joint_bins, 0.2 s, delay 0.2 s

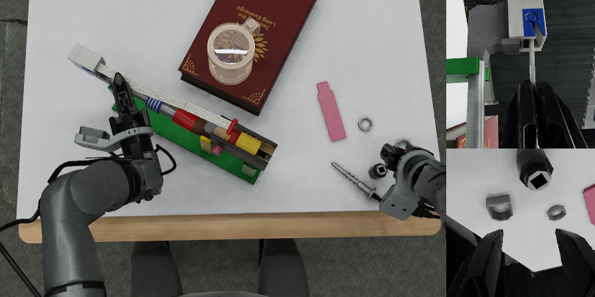R joints -23 -74 46 18 -70 -31 12, 264 -326 72, 40 -3 -91, 35 93 12, 45. L joints -77 24 -131 20 100 -34 -83, 395 149 155, 97 24 2, -1 -4 100, 2. Camera 125 -11 952, 18 -1 -98, -4 -100 0

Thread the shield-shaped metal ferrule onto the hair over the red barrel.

132 130 131 130 117 138 123 138 128 128 128 128 128 128 128 0
